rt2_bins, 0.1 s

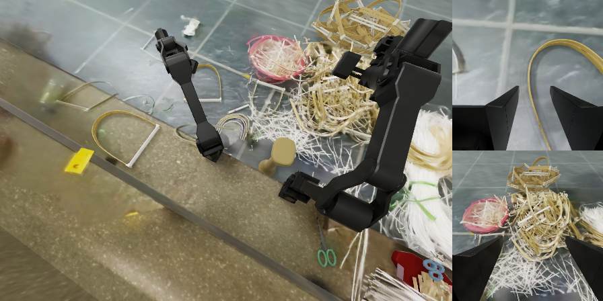R 357 -165 447, 77 1 -64, 1 -100 -1, 86. L 389 567 95, 50 2 -86, 6 -100 1, 43. Camera -169 17 861, 28 15 -95, 47 -88 0

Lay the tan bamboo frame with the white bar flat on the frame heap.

0 128 128 128 128 128 128 0 128 128 128 128 128 128 129
